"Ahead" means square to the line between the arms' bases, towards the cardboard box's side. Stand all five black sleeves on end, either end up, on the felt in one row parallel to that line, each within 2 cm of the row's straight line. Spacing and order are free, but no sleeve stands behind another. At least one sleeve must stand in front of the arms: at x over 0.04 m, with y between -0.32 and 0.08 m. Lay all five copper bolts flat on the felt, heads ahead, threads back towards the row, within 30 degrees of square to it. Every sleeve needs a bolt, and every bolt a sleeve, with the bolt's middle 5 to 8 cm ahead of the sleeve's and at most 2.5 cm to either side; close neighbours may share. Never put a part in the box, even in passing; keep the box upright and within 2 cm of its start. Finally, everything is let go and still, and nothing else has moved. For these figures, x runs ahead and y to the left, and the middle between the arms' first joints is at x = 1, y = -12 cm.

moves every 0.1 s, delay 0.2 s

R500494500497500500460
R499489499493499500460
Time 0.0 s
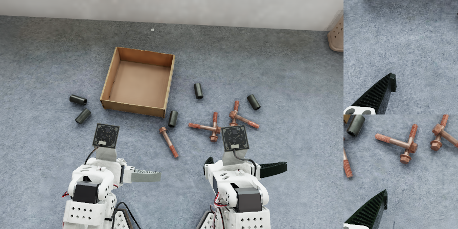C566 R529628283497585552599497510114 L477634284506586550599501486114

R497482505489494497460
R494477510486488495460
R490479520486477492460
R486483525485468490465
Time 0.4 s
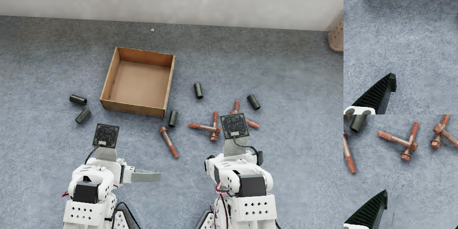C566 R528621285498592539598495517060 L477634284506586550599501486114

R485491528484463490480
R485495530483460490492
R486505529482461492500
R486513529482463495500
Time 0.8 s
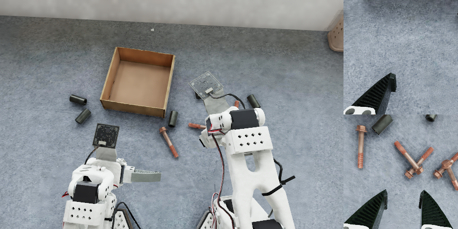C566 R524616296499599514575491565026 L477634284506586550599501486114

R491525523481470497500
R494532519482476499500
R497528510486485499500
R498521504491493500500
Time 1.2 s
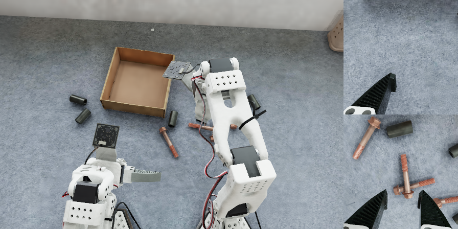C566 R521624306503600491542507591026 L477634284506586550599501486114

R498510501495497500500
R498504499497498500500
hold
R499501498
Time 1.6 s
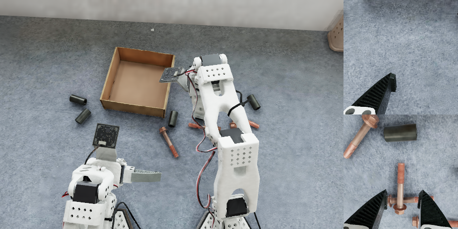C566 R520631308505598481532517593026 L477634284506586550599501486114

R498501498
R498501498
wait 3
R498506498
R496512496501498500500
R496517495
R497518495501498500500
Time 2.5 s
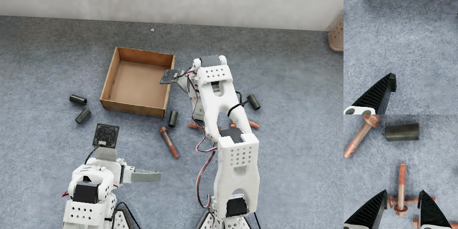C566 R520634306505598479531519593026 L477634284506586550599501486114

R498515496
R498510498
R500505502501500500474
R502502504500502500474
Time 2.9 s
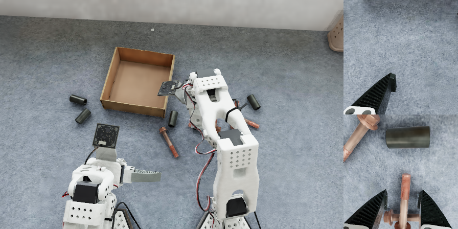C566 R519640305506598479530518594026 L477634284506586550599501486114

R502501503500501500484
R501500501500501500491
R501500500500500500491
R500500500500500500491
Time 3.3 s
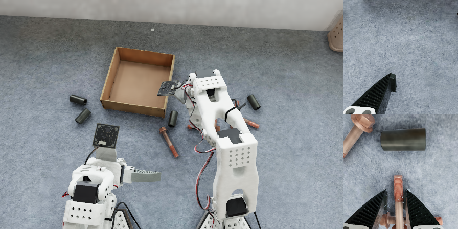C566 R519640306505598480530518594009 L477634284506586550599501486114

R503490503500498501491
R506479507501495502491
R514478513504483506491
R520481515506471508491
R525486515507468508491
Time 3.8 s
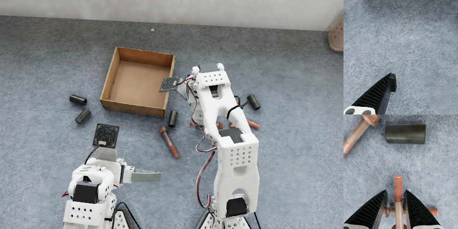C566 R522635308504598481515518597009 L477634284506586550599501486114

R527490514507466507491
R529494511507465505491
R530496509507465504491
R531498507507464502491
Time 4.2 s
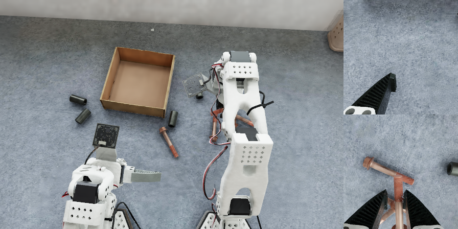C566 R531630313501600491469509595009 L477634284506586550599501486114

R533499506507465501491
R534502504506465500491
R535503502506465498491
R535507500506467497491
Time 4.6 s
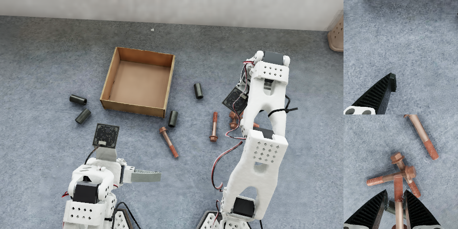C566 R543630314501600498424502564009 L477634284506586550599501486114

R534511498505468497491
R528516497503474497491
R523518498503481497491
R513517499502491498491
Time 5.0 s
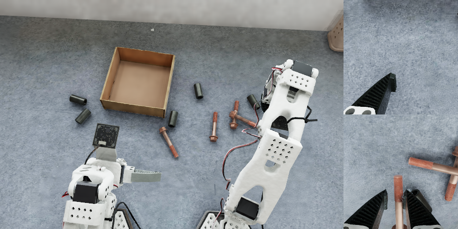C566 R556634313503600504402502520009 L477634284506586550599501486114

R505514500
R502507500501500500514
R503502500501501500513
R503501500500501500511
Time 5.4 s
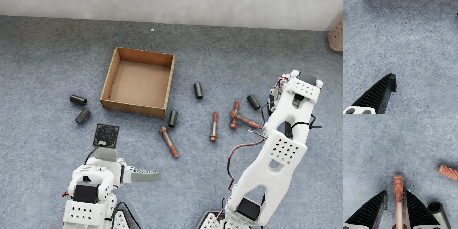C566 R561640313505600507400504508010 L477634284506586550599501486114

R503501500
R502501499
R501501498
R501501498
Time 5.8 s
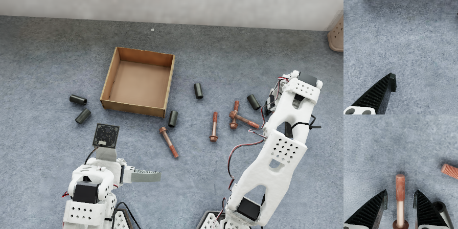C566 R562640314505600508400505508021 L477634284506586550599501486114

hold
hold
hold
hold
R499492500501499500500
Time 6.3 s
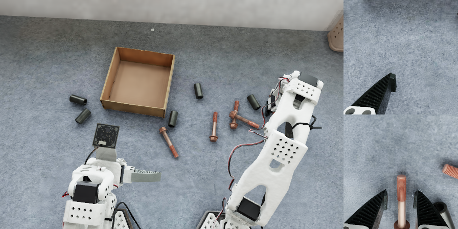C566 R562640314505600508400505508021 L477634284506586550599501486114

R499482501502498499500
R490477506504486497500
R480478511505474496500
R473481513505469495512
R472484512505468495512
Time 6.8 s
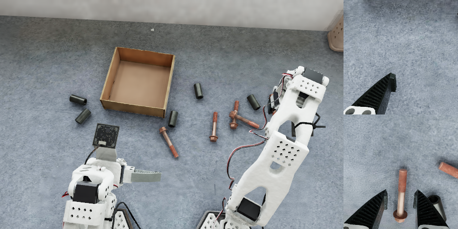C566 R561634314506599510400507497021 L477634284506586550599501486114

R481492509504478496509
R488500508503487498500
R494501505502494499500
R495499505502497499500
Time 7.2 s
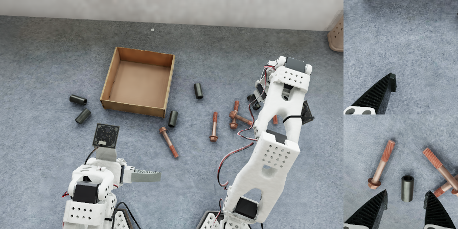C566 R552630317506599515408512463032 L477634284506586550599501486114

R497499504502498499500
R497498504503498499500
R497498504503498499500
R497499503
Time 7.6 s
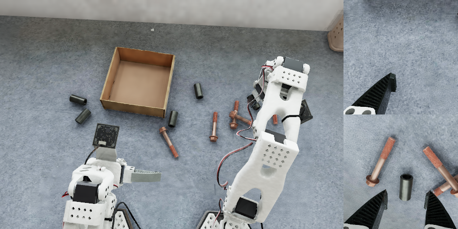C566 R552631317506599516409512460033 L477634284506586550599501486114

R497498503
R499499501
R499499501
hold
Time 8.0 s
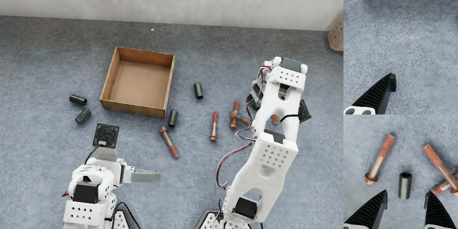C566 R551631318506598517410513459033 L477634284506586550599501486114

hold
R502506501500502500500
R504513501500503500500
R505519500499503501500
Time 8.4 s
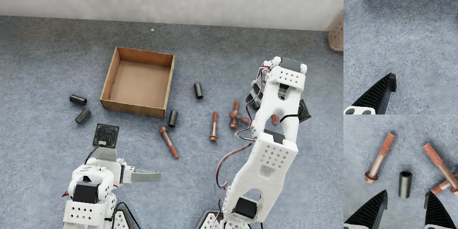C566 R551631318507598518410514459033 L477634284506586550599501486114

R505524498498503501500
R503519499499503501500
R503514498499503501500
R500506498499501500466
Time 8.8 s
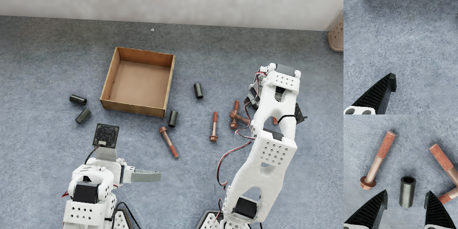C566 R552638319507598519410514460033 L477634284506586550599501486114

R496502498499499500466
R497500499500500500478
R500501499500501500483
R500501499500501500483
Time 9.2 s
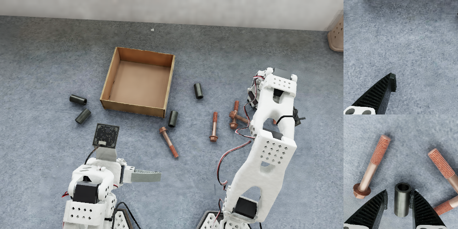C566 R551639319507598518410514460017 L477634284506586550599501486114

R500501499499501500483
hold
hold
R500491498501506501490
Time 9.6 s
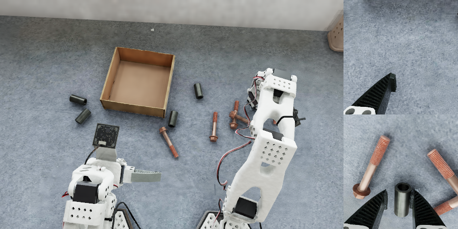C566 R551639319507598519409514460017 L477634284506586550599501486114

R500482498503511501490
R505483498510527502490
R510490498515541505490
R513496497517546507490
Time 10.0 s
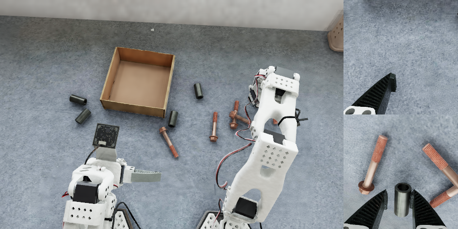C566 R551635319509597523403514480017 L477634284506586550599501486114

R517497496519548509490
R517496495520548511490
R517495495521548512490
R517495494523546513490
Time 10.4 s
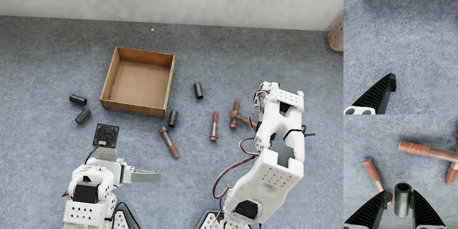C566 R556634318519590539413496549017 L477634284506586550599501486114

R518496493524545515490
R519496492526544516490
R518495491527543517490
R518495490528541519490
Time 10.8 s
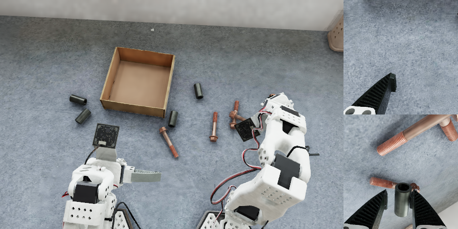C566 R562632316531579553466457583017 L477634284506586550599501486114

R518495490529539520490
R517495488531538520490
R517495488533536521490
R516497486534534522490
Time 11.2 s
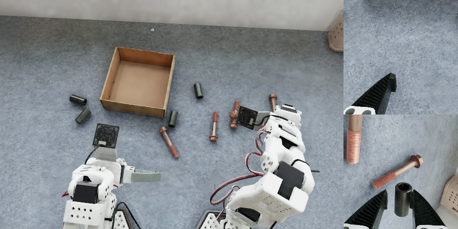C566 R567631312541566562522426564017 L477634284506586550599501486114

R516498486534532523490
R514500485535530525490
R514500485537528525490
R513501485538525523490
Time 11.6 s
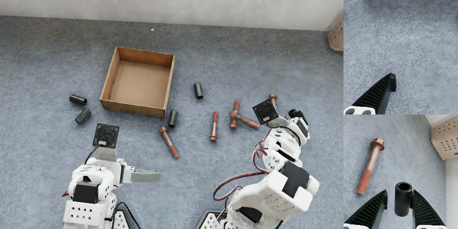C566 R574629307556545570569428492017 L477634284506586550599501486114

R512501485538523523490
R511503487534518521490
R510504488530515518490
R507509491521510512490
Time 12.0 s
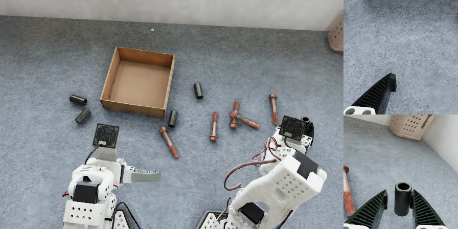C566 R577629302564529571576468444017 L477634284506586550599501486114

R506511495513506506490
R505510497506503502490
R504507498503502499490
R502503501502500499514
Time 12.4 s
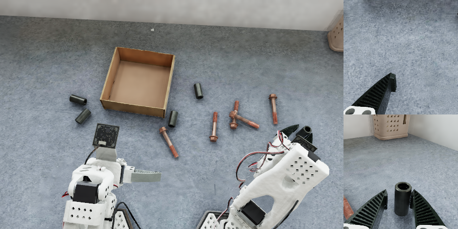C566 R578634299568523570572497431017 L477634284506586550599501486114

R499500503501499499514
R499499502500499500512
hold
hold
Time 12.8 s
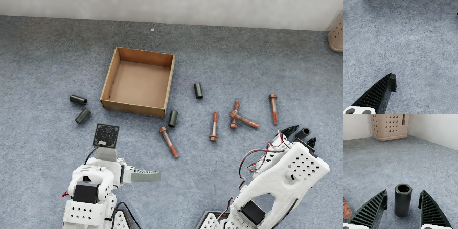C566 R578635299568520570572498431028 L477634284506586550599501486114

hold
R501492501
R500484501
R488481502497496502500
R476481505495491504500
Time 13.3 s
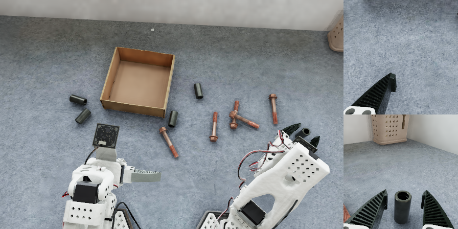C566 R579631300569518570572498431029 L477634284506586550599501486114

R455490512490482508500
R440500516485474510500
R438504521483471509500
R442503524483472507500
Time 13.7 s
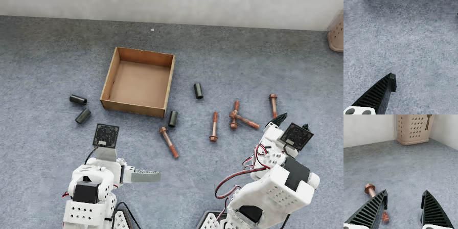C566 R566626304552531580584498446029 L477634284506586550599501486114

R440501527483471505500
R439499530484472504500
R444499531486476502500
R449501531487480500500
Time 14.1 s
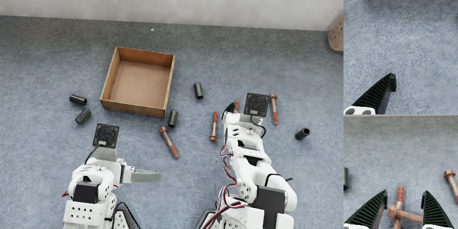C566 R537628316508559580600499491029 L477634284506586550599501486114

R465505522492487500500
R479507513496492500500
R491507504497497500500
R496502501
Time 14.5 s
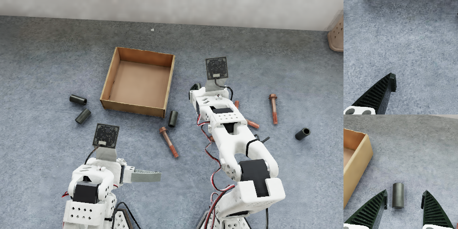C566 R521630326492569572599499512029 L477634284506586550599501486114

hold
hold
R499508500499499499500
R497514501499498498500
R497518503
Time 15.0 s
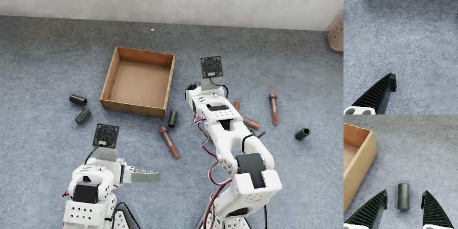C566 R521632326491571570599499513029 L477634284506586550599501486114

R498518504500498499500
R499514503
R499510503
R503504503502501500470
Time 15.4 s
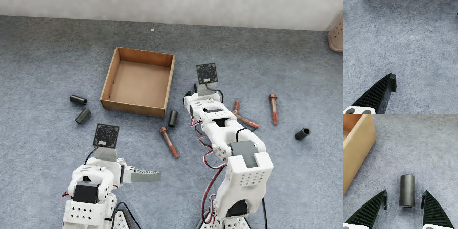C566 R520639326491572568599499515029 L477634284506586550599501486114

R508501502501502500470
R506500501501502499480
R504500501501501500483
R505500501501501500483
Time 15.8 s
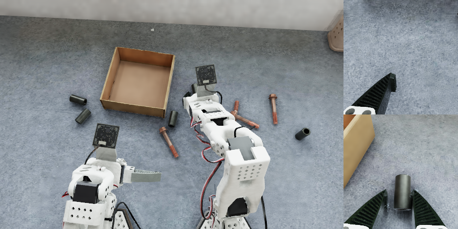C566 R520640327491571569599499515017 L477634284506586550599501486114

R504499502501501500483
R504499501
R504500501
R503499501
